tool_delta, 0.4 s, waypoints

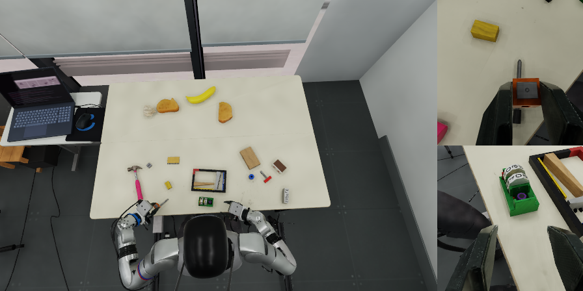R 25 1047 79, -83 47 30, 35 2 94, 45. L -290 1039 85, 52 67 52, 72 -1 -70, 22. Camera 1104, 0 94 35, 100 0 0

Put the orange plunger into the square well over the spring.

R501500501500500499500 L586593568455487536488
